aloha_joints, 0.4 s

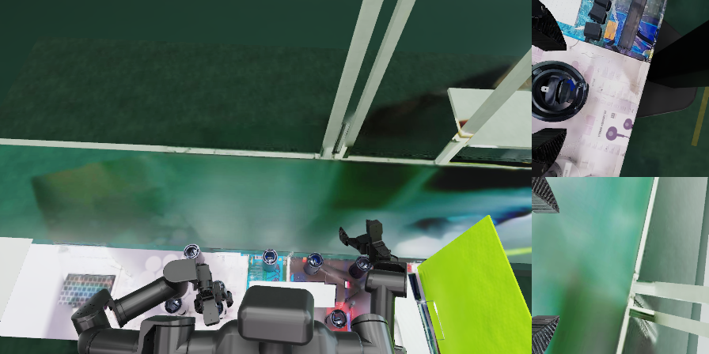R joints 11 -16 -16 -118 0 46 33, 477 -336 206, 79 22 -58, 29 -96 2, 105. L joints -15 64 -56 -122 -38 -24 -76, 161 206 125, -25 -6 -97, -25 97 0, 86. Camera -4 28 1489, 48 -1 -88, 1 -100 1
[-0.268, 1.124, -0.972, -2.121, -0.672, -0.411, -1.330, 0.82, 0.189, -0.272, -0.276, -2.054, 0.006, 0.800, 0.581, 1.00]

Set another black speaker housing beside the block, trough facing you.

[-0.275, 1.197, -0.931, -2.240, -0.588, -0.366, -1.383, 0.82, 0.189, -0.272, -0.276, -2.054, 0.006, 0.800, 0.581, 1.00]
